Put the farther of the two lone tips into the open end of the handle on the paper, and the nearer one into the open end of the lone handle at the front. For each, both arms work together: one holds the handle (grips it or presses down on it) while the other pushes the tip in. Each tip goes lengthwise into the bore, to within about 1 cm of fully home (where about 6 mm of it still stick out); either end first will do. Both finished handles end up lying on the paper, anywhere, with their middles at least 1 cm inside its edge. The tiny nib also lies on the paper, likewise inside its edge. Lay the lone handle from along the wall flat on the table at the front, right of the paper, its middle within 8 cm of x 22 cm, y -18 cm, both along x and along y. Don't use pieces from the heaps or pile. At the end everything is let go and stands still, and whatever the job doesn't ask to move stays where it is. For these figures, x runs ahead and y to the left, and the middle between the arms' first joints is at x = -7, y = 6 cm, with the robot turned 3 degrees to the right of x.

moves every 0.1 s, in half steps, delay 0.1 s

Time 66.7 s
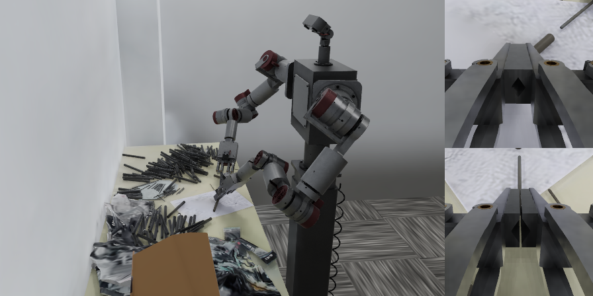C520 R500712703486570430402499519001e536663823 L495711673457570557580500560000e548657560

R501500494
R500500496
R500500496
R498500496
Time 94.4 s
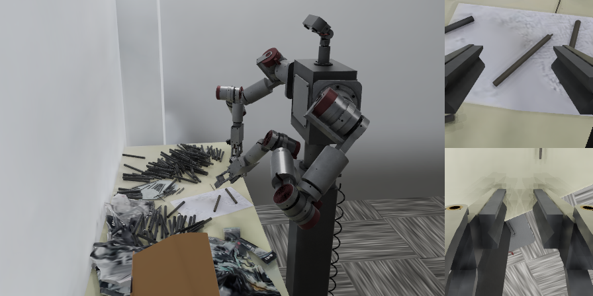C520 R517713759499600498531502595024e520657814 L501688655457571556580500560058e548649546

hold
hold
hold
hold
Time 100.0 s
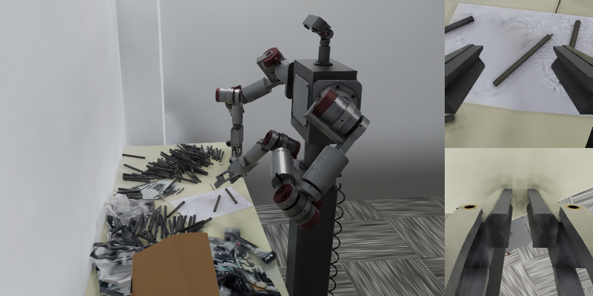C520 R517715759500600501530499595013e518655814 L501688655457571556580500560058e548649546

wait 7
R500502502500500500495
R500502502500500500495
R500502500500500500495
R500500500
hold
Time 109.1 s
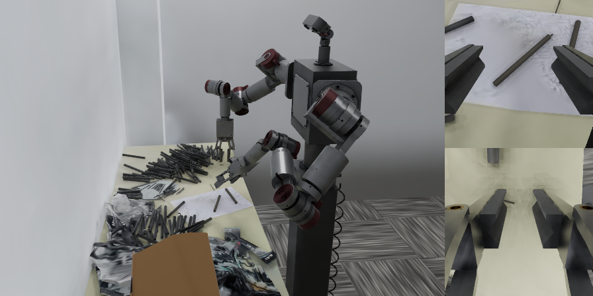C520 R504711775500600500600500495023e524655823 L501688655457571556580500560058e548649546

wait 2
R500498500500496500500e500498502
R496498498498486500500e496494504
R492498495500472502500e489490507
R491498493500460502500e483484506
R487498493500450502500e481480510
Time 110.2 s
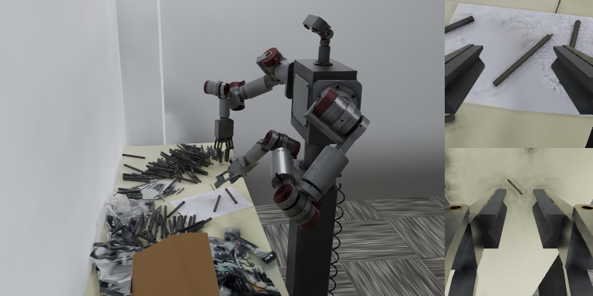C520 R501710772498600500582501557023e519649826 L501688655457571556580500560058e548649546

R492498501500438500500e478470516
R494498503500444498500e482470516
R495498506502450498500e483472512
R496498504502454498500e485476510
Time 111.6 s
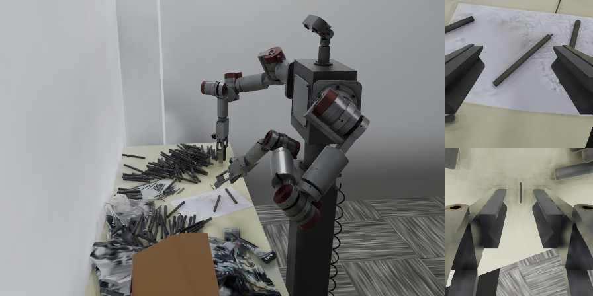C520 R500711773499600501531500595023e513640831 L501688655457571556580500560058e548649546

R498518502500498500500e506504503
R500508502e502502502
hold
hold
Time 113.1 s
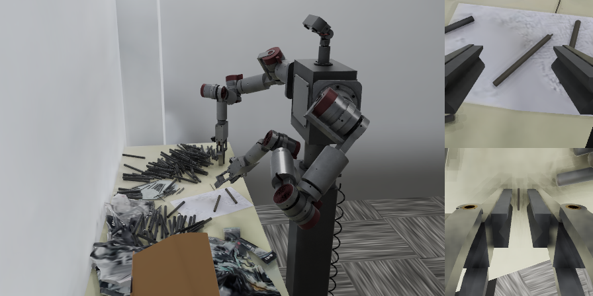C520 R500714774500600501530499595013e516643831 L501688655457571556580500560058e548649546

R500504500
hold
R500504500
R500506500e509512495
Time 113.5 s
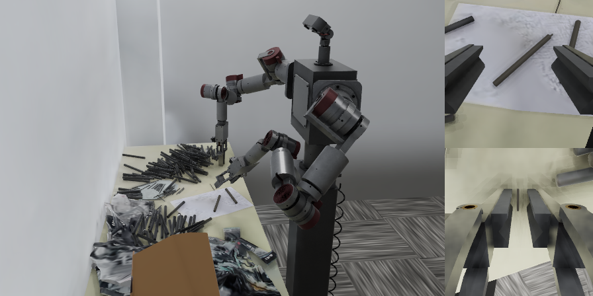C520 R499715774500600501530499595013e516644831 L501688655457571556580500560058e548649546

R500500500
R500500500
R498498500
R500496500
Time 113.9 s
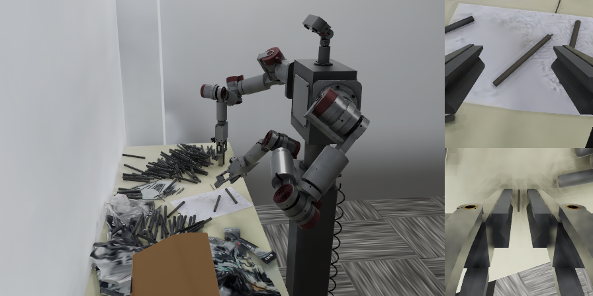C520 R499715774500600501530499596012e517645831 L501688655457571556580500560058e548649546

hold
R500500500
R500502500
hold
hold
hold
hold
hold
hold
hold
hold
hold
R500502500
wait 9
R500502500498498502500
hold
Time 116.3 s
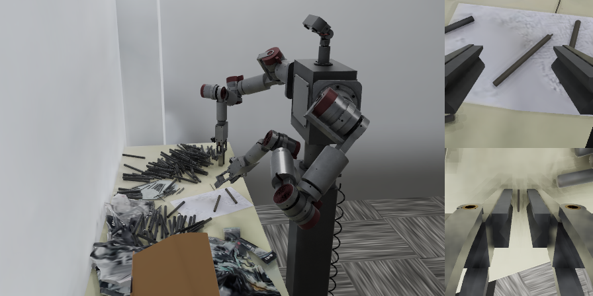C520 R499715774500600500529500596012e517645831 L501688655457571556580500560058e548649546

hold
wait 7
R500500500
R500500500502500498495
R500500500502500498495
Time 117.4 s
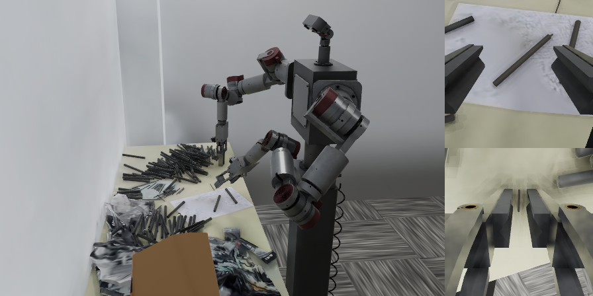C520 R499715774500600501530500595010e517644832 L501688655457571556580500560058e548649546

hold
hold
hold
hold
R500500500500500500495
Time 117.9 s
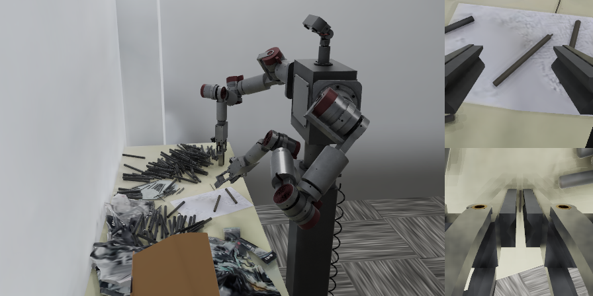C520 R499715774500600501529500596005e517645831 L501688655457571556580500560058e548649546

R500500500500500500495
hold
hold
hold
R500500500500500500509
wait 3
R500496500
R500492500
R500482500
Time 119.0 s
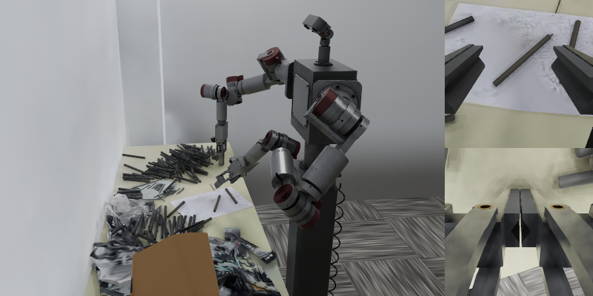C520 R499715774500600501529499596001e516644831 L501688655457571556580500560058e548649546

R500476500
R498478498
R500484498
R500492500
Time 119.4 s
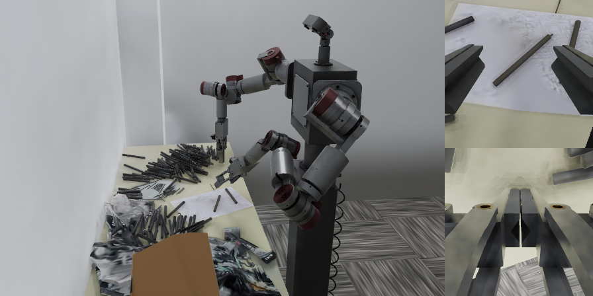C520 R500711774500600501529499596001e515643830 L501688655457571556580500560058e548649546

hold
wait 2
R493500489498502502500e498502496
R473498467494508503500e492508479
R450494436491516507500e483514454
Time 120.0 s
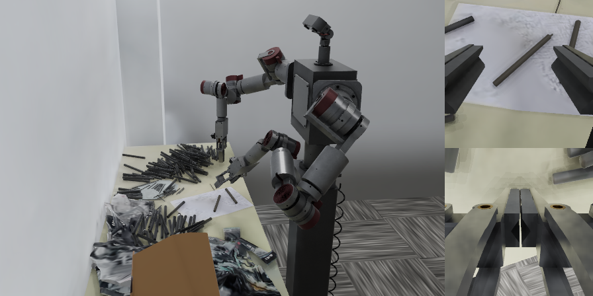C520 R497710772499600500531501595001e514644827 L501688655457571556580500560058e548649546

R431490406487524509500e475518429
R422486381483528508500e473518409
R424484363483532506500e474518389
R431484352484534502500e477514371
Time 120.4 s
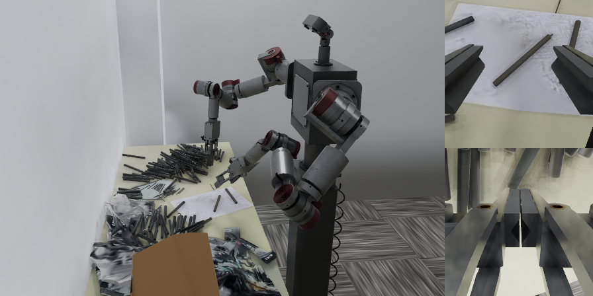C520 R481708750492599491551512585001e510647810 L501688655457571556580500560058e548649546

R446486347486534499500e486508362
R468490348490534495500e497500355
R494496352495530491500e509492354
R520504365499526490500e523486360
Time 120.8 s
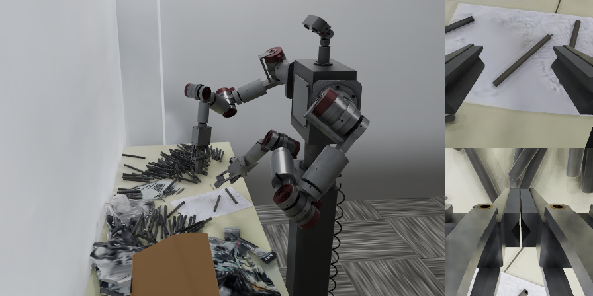C520 R473706721492599486572515568001e509647783 L501688655457571556580500560058e548649546

R543510378505522488500e534482367
R562514394509516489500e541478378
R572514411511510491500e546476392
R576516432513506493500e546476410
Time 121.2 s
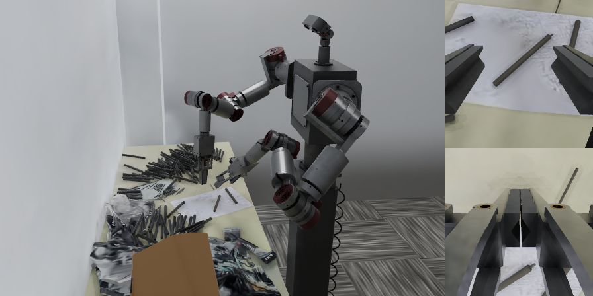C520 R483710700498600493582506557001e515643758 L501688655457571556580500560058e548649546

R568512451513502495500e542478430
R554508467510500497500e534482447
R534504481506500499500e521488468
R515502492e507494487
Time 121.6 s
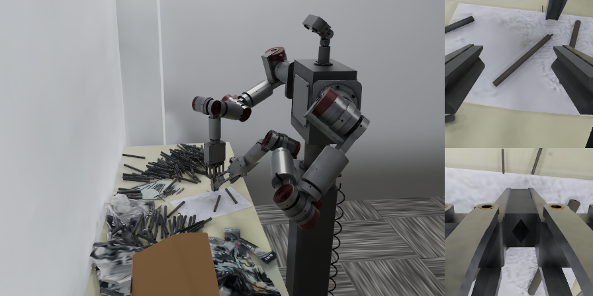C520 R494712693500600500583500556000e522640747 L501688655457571556580500560058e548649546

R502500496
hold
hold
hold
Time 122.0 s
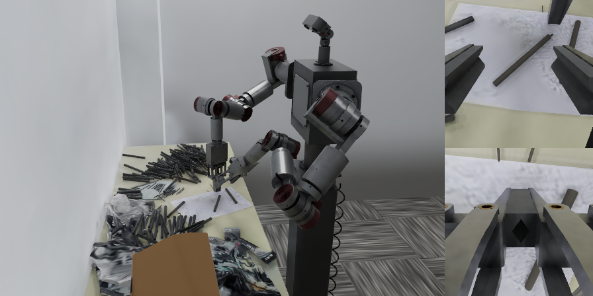C520 R494712692500600500583500556000e523640746 L501688655457571556580500560058e548649546

R500502500
R500504500
R500506500
R500506500
R500504502
R502504502
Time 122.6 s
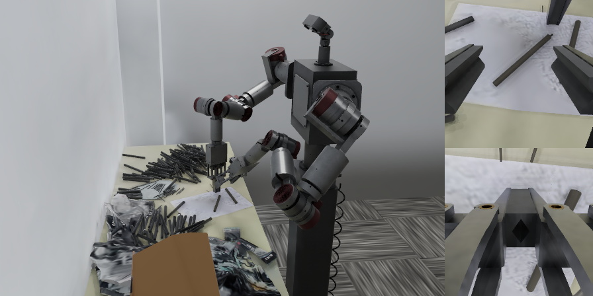C520 R494712692500600500583500556000e523640746 L501688655457571556580500560058e548649546

R502506500
R500506500
R500506500
R500506500
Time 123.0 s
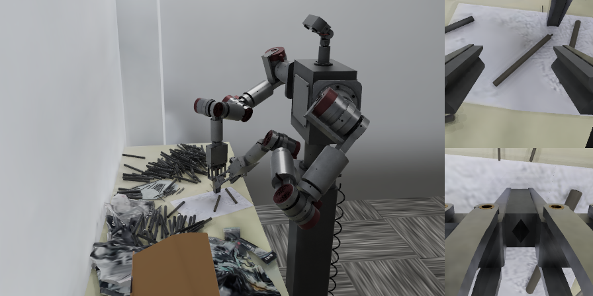C520 R494713692500600500583500556000e523641746 L501688655457571556580500560058e548649546

R500506500
hold
R500504500
R500504500
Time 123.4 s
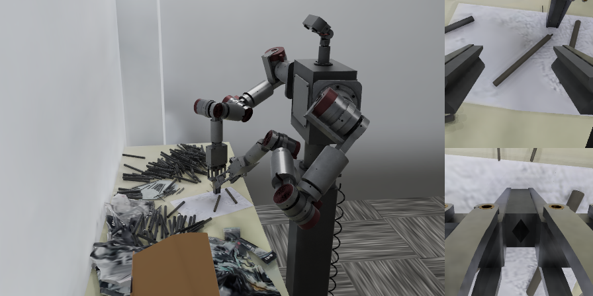C520 R494714692500600500583500555000e523641746 L501688655457571556580500560058e548649546

R502506500
R502506500
R500506502
R500504502
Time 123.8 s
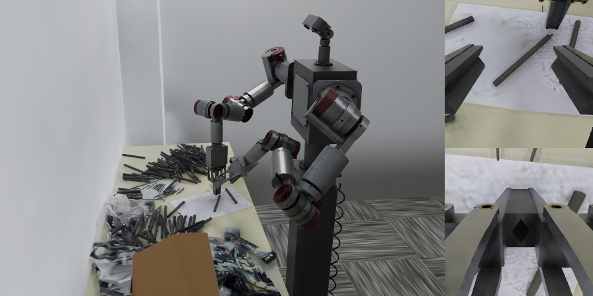C520 R494715692500600500583500555000e524641746 L501688655457571556580500560058e548649546

R500504500e505496492
R500500500
hold
hold
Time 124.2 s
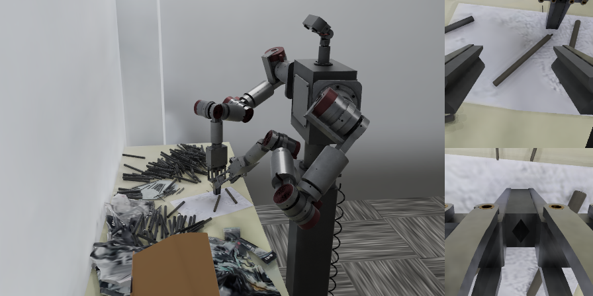C520 R494715692500600500583500555000e524641746 L501688655457571556580500560058e548649546

hold
R500500500
R500498500
R500498500500500500514
R498498500500500500514
R500498500500500500510
hold
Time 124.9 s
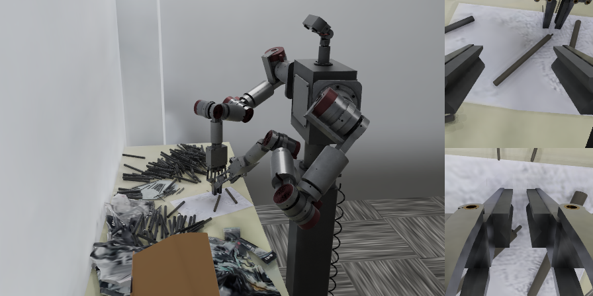C520 R494715692500600500583500555013e524641746 L501688655457571556580500560058e548649546

hold
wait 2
R498478502
R496456504500498502500
R469440527507490511506
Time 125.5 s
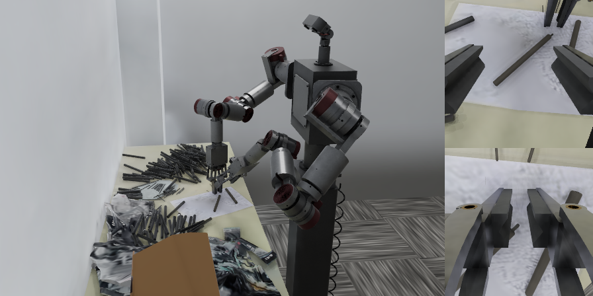C520 R494711692500600500583500556013e523640746 L501688655457571556580500560058e548649546

R446434553512484517506
R435428562514482520508
R435430563516482520506
R435428563516482520508
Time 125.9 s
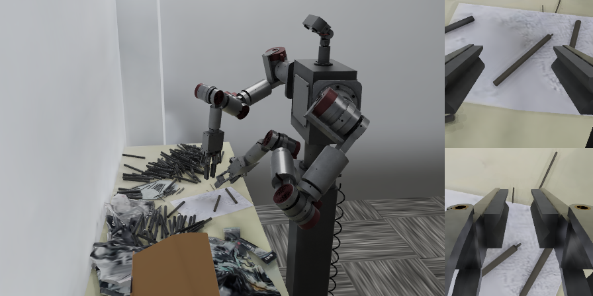C520 R482697704486599510574504567022e519637747 L501688655457571556580500560058e548649546

R437430562514482520506
R439430562514482520508
R439430564514484520506
R441436560512486519507
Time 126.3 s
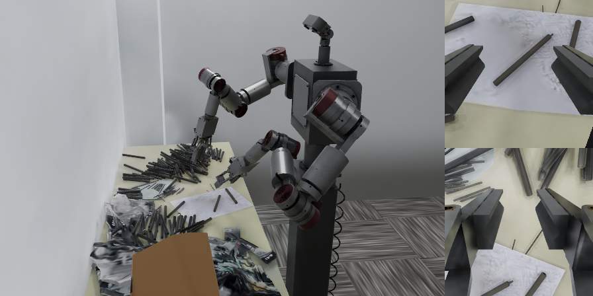C520 R469682717470594517562505578031e517636748 L501688655457571556580500560058e548649546

R446440557512486517500
R468466533507492511500
R491490509
hold
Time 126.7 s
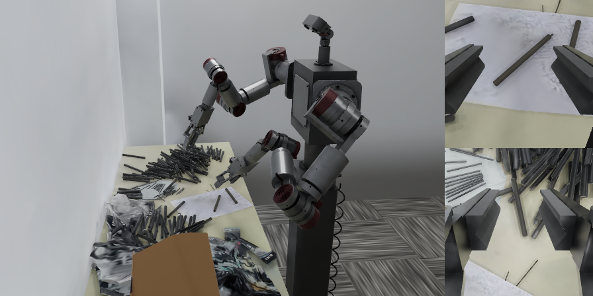C520 R462674724461590520556506583035e515636750 L501688655457571556580500560058e548649546

hold
hold
R503510494496502498500e502500498
R510536477491508491500e507504495
R521570456486516482500e515506490
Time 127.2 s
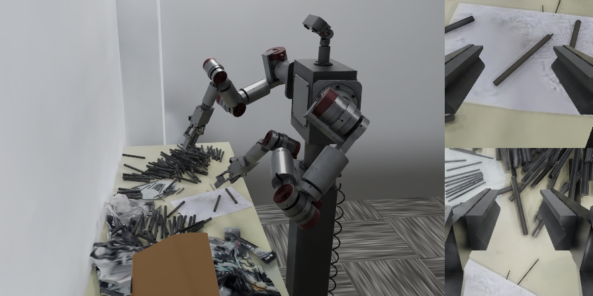C520 R463677723464592518559507580035e516636750 L501688655457571556580500560058e548649546

R537596438481520474500e522508486
R558612426477524469500e526512487
R575614421477526467500e526512487
R580602428481524468500e523510488
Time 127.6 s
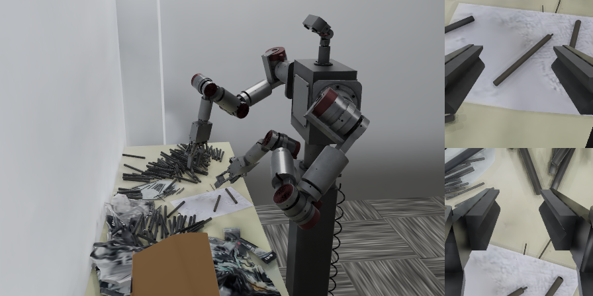C520 R473699709486599508575505566035e520638747 L501688655457571556580500560058e548649546

R575582440485520472500e519508490
R550548461490512483500e513506493
R522518484497504494500e506504497
R506504497
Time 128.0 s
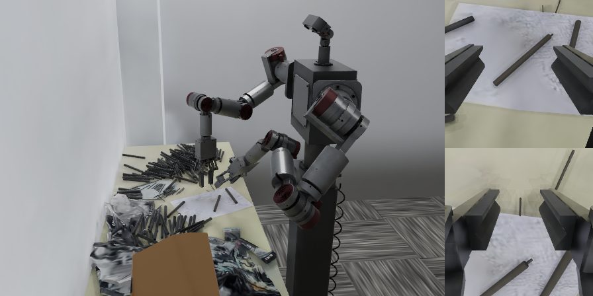C520 R483710701500600501581500558035e523639746 L501688655457571556580500560058e548649546

hold
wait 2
R500506498e500500500
R503516492e502500498
R503516492e504500496
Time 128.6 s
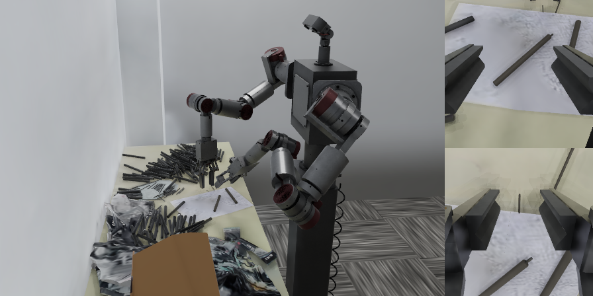C520 R483712700500600501581500558035e523639746 L501688655457571556580500560058e548649546

R502508496e502500498
hold
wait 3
R500502500500502500495
R500502500500502500495
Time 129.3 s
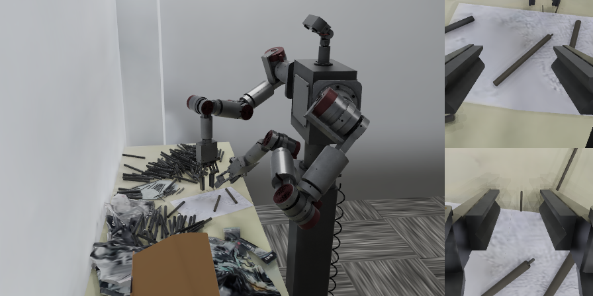C520 R484713699500600501581500558034e524639745 L501688655457571556580500560058e548649546

R500502502500500500495
R500504502500500500495
R500506502500502500495
R500504502500502500495
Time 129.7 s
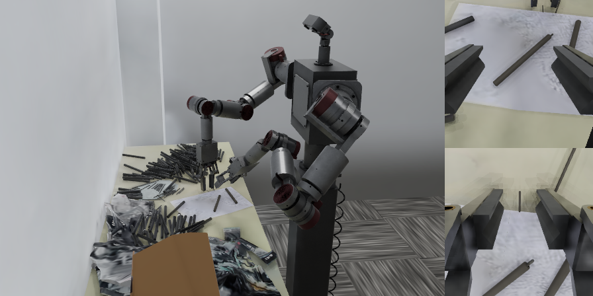C520 R484713699500600501582499558027e524640746 L501688655457571556580500560058e548649546

R500504500500502500495
R500504500500502500495
R500504500500500500495
R500504500500500500495
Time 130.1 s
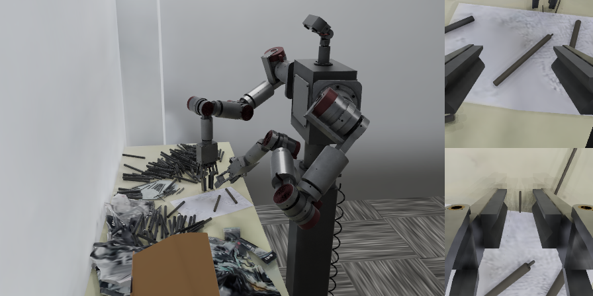C520 R484714699500600501582500557021e524640746 L501688655457571556580500560058e548649546

R500506500500500500495
R500504500500500500495e491502507
R500504500500502500495e491502509
R498504502
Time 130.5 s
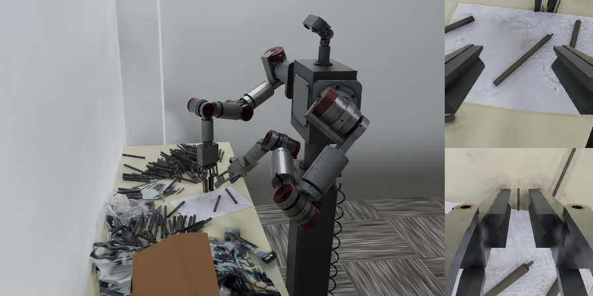C520 R485715699500600500582500558014e524640746 L501688655457571556580500560058e548649546

hold
R500504500
R500506500
R500500500
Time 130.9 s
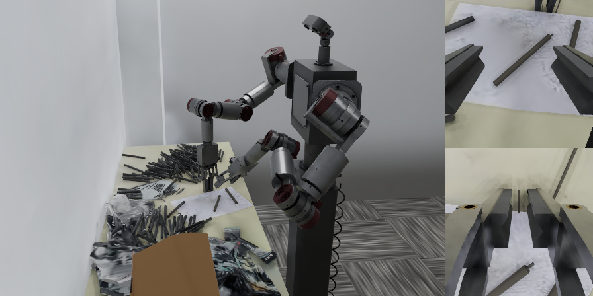C520 R485715699500600501582500558013e523640747 L501688655457571556580500560058e548649546

R500500500
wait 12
R500502500
hold
R500502500500500500495
R500502500500500500495
R500502500500500500495
R504506502
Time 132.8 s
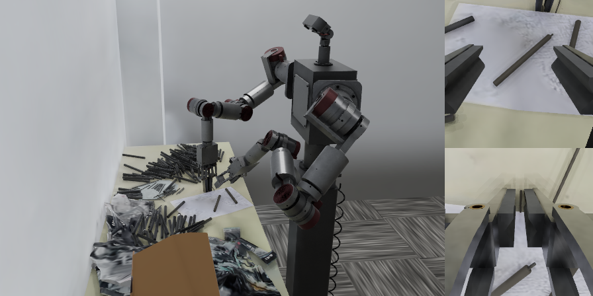C520 R484715699500600500582500558006e523640747 L501688655457571556580500560058e548649546

hold
hold
hold
R500500500500500500495
R502500500500500500495
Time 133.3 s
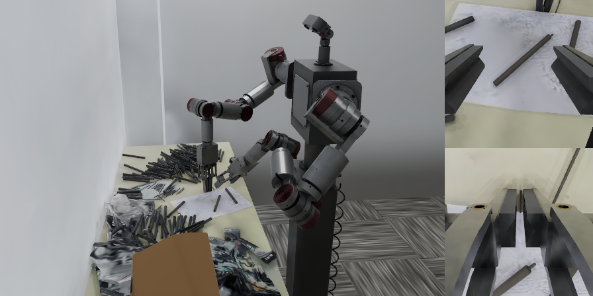C520 R485715699500600500582500558001e523641747 L501688655457571556580500560058e548649546

hold
hold
hold
R500500500500500500509
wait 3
R500496500
R500492500
R504490496
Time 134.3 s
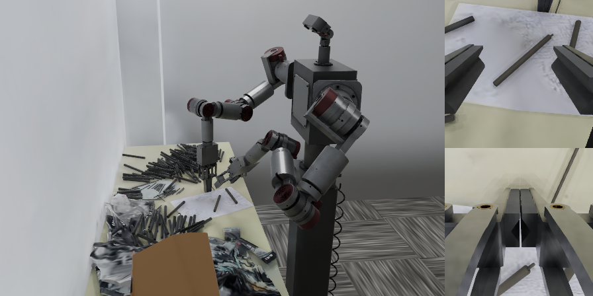C520 R485715699500600501582499558001e523641747 L501688655457571556580500560058e548649546

R509490493
R511494489
R513498487
R513498489
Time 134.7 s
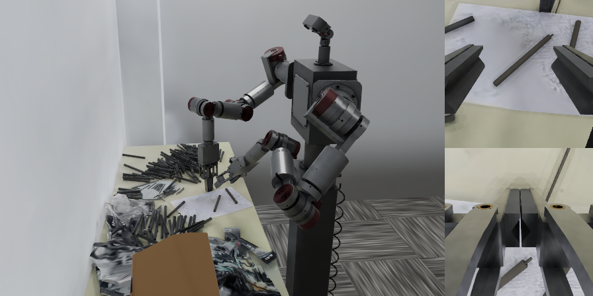C520 R487714698500600500582499557001e524640746 L501688655457571556580500560058e548649546

R507498493
R507500493
R509500493
R509500493
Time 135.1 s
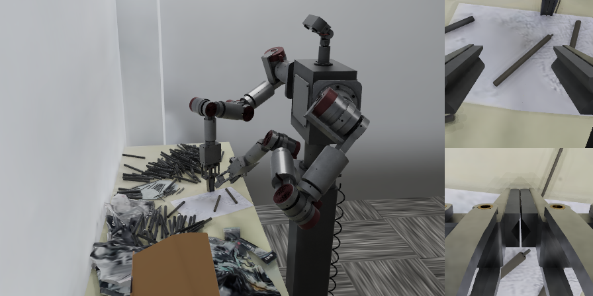C520 R488714696500600500582499557001e525640745 L501688655457571556580500560058e548649546

R507500493
R507498495
R504498496
R504500496e492498503
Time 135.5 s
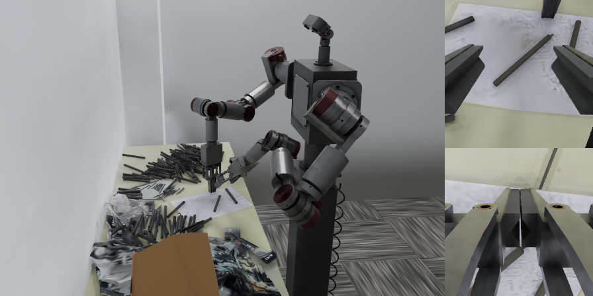C520 R489714695500600500582500557001e525640744 L501688655457571556580500560058e548649546

R504500496e492498503
R502498496
R502500496
R502500496
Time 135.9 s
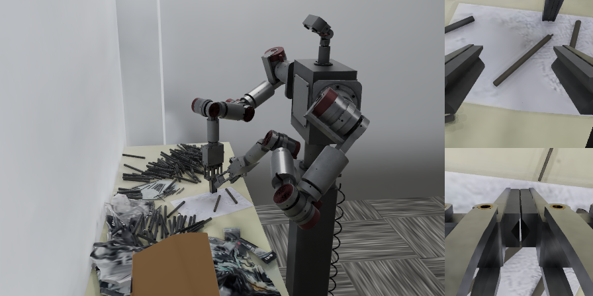C520 R491714694500600500582500558001e525640745 L501688655457571556580500560058e548649546

R502500496
R504498496
R504498496
R504500496
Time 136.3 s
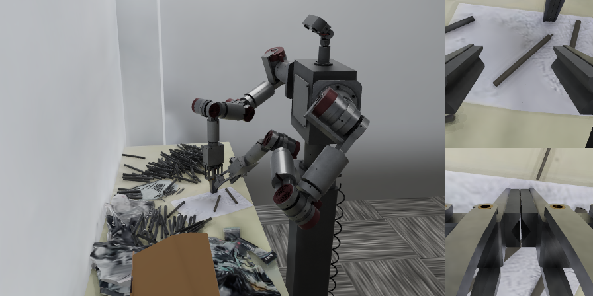C520 R491714694500600501582499557001e525640744 L501688655457571556580500560058e548649546

hold
R502500498
R502500496
R504500496
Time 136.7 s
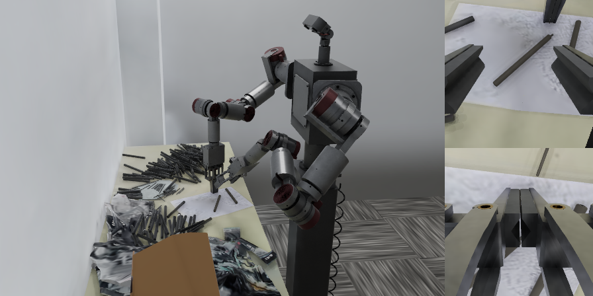C520 R492714693500600500582499557001e526640744 L501688655457571556580500560058e548649546

R502498496
R502498496
hold
hold
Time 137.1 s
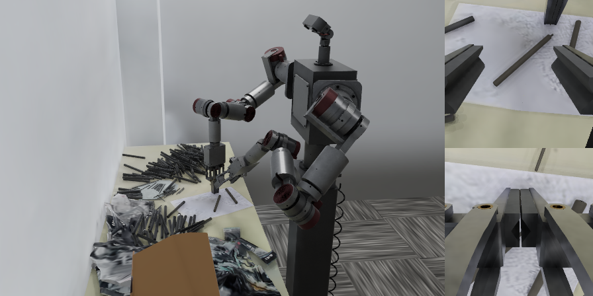C520 R493714693500600500582499557001e526640744 L501688655457571556580500560058e548649546

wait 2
R500502500
R500504500
R500504500
R500504500
R500506500
R500504500
